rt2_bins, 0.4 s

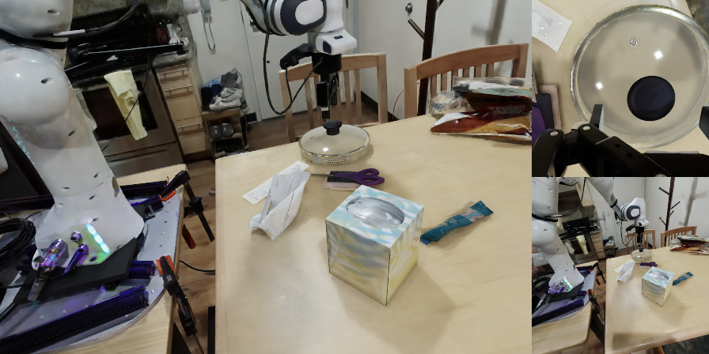R 580 232 122, 1 1 -100, 52 85 1, 88. Camera 316 -590 478, 5 85 -53, 97 -17 -17

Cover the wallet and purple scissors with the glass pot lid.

0 128 128 127 128 128 128 1
